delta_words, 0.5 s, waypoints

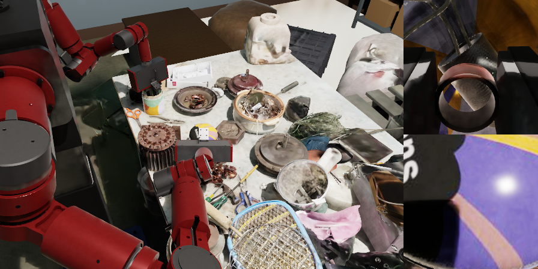R 5 681 687, 0 55 83, 100 0 0, 78. L -196 780 1054, 8 99 -8, -74 1 -67, 19. Camera 849, 0 68 73, 100 0 0

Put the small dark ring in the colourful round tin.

R right 0 tipaway 0 close 3 L left 1 down 14 tipaway 0 open 15
